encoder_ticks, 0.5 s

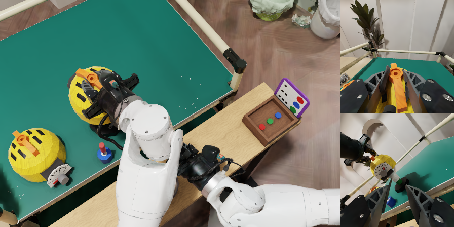R joints -91 -51 36 -109 64 -38 -24, 431 -69 106, 97 23 -3, 14 -69 -71, 40. L joints 57 -92 -51 -91 -40 37 64, 608 24 247, 93 14 -33, 15 -99 0, 31. Camera 141 101 964, 36 -23 -90, -54 -84 0
1015,1470,2459,806,2776,1619,1776,40,2694,1002,1463,1012,1590,2473,2771,31

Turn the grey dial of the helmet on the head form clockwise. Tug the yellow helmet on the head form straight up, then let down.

876,1333,2567,702,2523,1696,1248,40,2703,1009,1470,1020,1598,2449,2761,0
